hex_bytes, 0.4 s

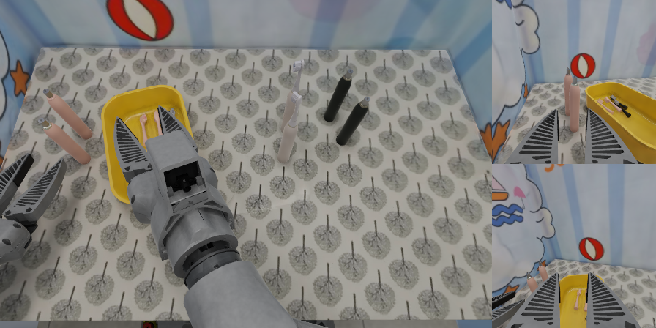R -148 385 236, -47 29 83, 88 17 44, 51. L -341 480 208, 14 34 93, 99 0 -14, 50. Base. Camera 580, 1 91 40, 100 -1 0

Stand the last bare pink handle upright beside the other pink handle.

8287FD78E82D82A7EC9118BF8136FA7FC7F880191D800800800
